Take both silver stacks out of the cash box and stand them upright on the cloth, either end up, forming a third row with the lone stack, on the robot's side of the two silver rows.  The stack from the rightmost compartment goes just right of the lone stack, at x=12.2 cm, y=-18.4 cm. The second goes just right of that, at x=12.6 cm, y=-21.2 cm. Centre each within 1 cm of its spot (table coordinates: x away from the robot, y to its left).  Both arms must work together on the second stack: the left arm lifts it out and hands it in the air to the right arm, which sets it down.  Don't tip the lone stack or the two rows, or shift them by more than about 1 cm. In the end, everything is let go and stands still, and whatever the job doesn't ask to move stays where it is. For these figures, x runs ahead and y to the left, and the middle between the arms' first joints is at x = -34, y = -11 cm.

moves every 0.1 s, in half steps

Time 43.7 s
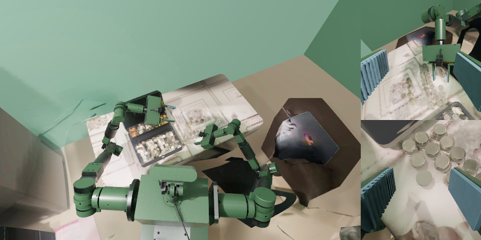C557 R533795403441579518530500596060e629785347 L495724406592538509497530405070e394770379

R561414481500500500515
R553428483502500500505
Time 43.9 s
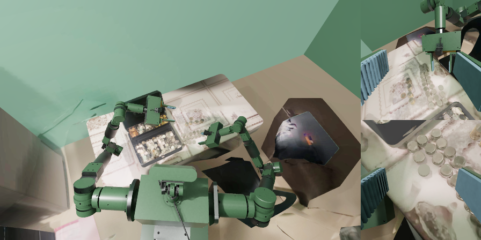C557 R540786401441579518530500596070e632782349 L495724406592538509497530405070e394770379

R541442488
R522470493e500494504
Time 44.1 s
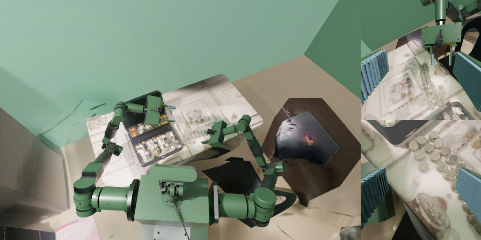C557 R543781400441578519530499595070e634780349 L495724406592538509497530405070e394770379

R506494498e492506500
hold
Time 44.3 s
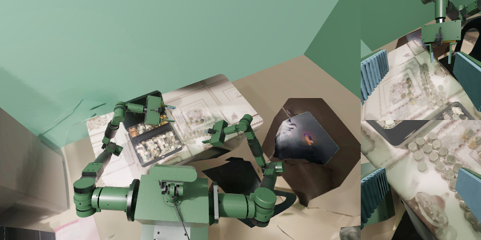C557 R544780400441578519530499595070e634780349 L495724406592538509497530405070e394770379

hold
hold
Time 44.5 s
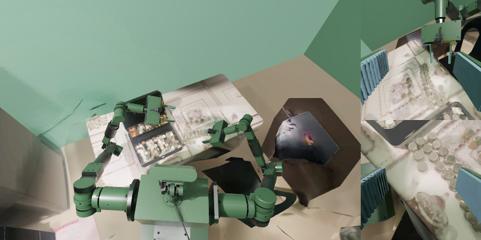C557 R544780400441578519530499595070e634780349 L495724406592538509497530405070e394770379

hold
hold
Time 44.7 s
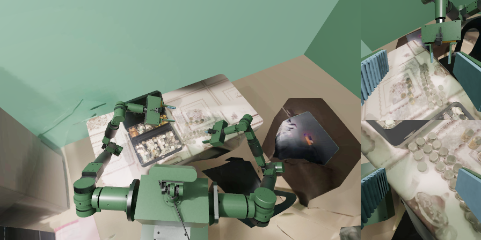C557 R544780400441578519530499595070e634780349 L495724406592538509497530405070e394770379

hold
hold
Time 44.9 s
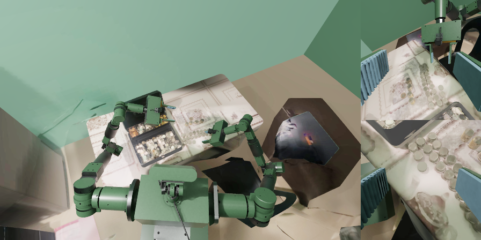C557 R544780400441578519530499595070e634780349 L495724406592538509497530405070e394770379

hold
hold
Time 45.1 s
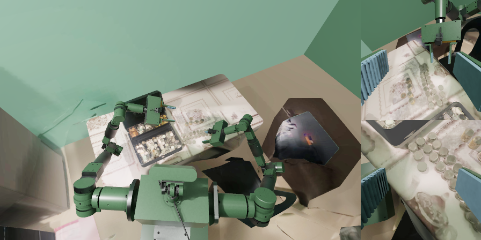C557 R544780400441578519530499595070e634780349 L495724406592538509497530405070e394770379

hold
hold
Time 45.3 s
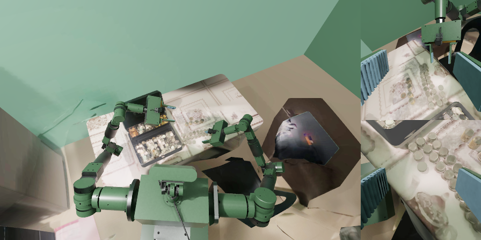C557 R544780400441578519530499595070e634780349 L495724406592538509497530405070e394770379

hold
hold
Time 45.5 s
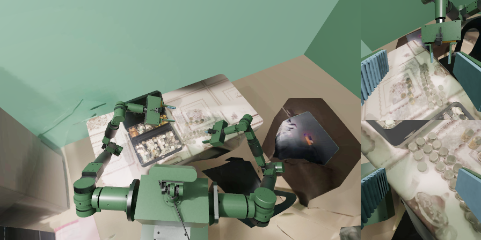C557 R544780400441578519530499595070e634780349 L495724406592538509497530405070e394770379

done
